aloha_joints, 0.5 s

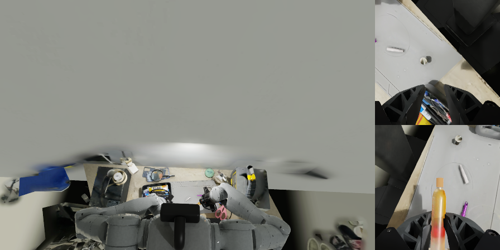R joints -82 -39 35 -103 -22 12 52, 216 -131 82, -7 35 -93, 94 35 6, 17. L joints 77 -38 -15 -116 54 23 -53, 187 96 96, 15 -19 -97, -70 67 -24, 25. Camera -27 -20 1485, 50 1 -87, 4 -100 1
[1.344, -0.662, -0.253, -2.030, 0.937, 0.405, -0.928, 0.32, -1.439, -0.689, 0.615, -1.801, -0.392, 0.215, 0.912, 0.22]

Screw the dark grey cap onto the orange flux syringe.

[1.234, -0.961, -0.224, -1.828, 0.955, 0.555, -1.212, 0.33, -1.442, -0.645, 0.708, -1.749, -0.253, 0.049, 0.873, 0.00]
